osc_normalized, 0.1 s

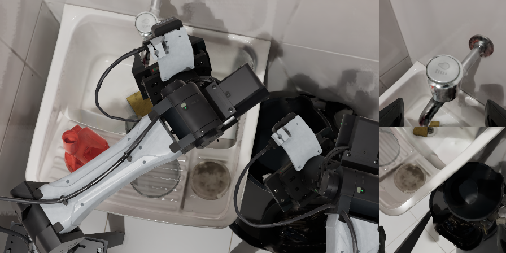R 245 -188 203, 24 34 -91, 77 -64 -4, 98. L 375 67 306, 71 54 -44, 60 -80 -1, 72. Camera 111 -35 1073, 18 4 -98, 19 -98 0

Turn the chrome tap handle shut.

[0.000, 0.000, 0.000, 0.000, 0.000, 0.000, -1.00, 0.000, 0.000, 0.000, 0.000, 0.000, 0.000, -0.48]
